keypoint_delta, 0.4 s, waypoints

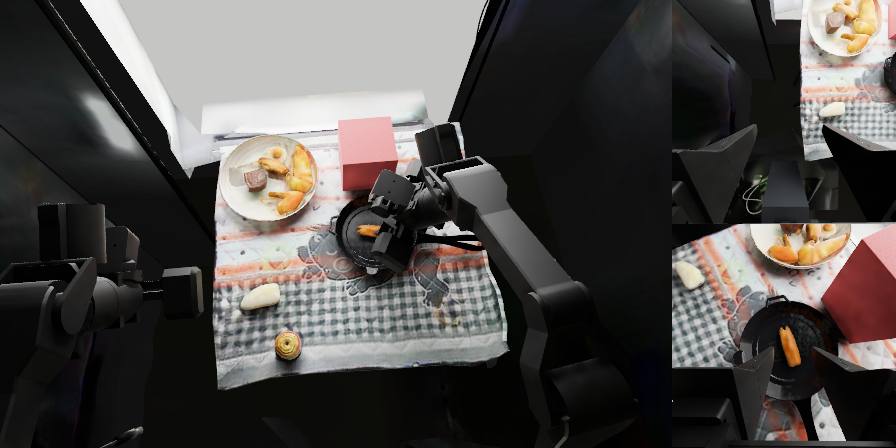R 79 692 313, -45 87 20, 40 0 92, 44. L -267 587 157, -3 94 34, 100 0 9, 75. Camera 765, -1 91 41, 100 1 0

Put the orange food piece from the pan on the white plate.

R489545505499500496503499504 L500500500505500500496500500
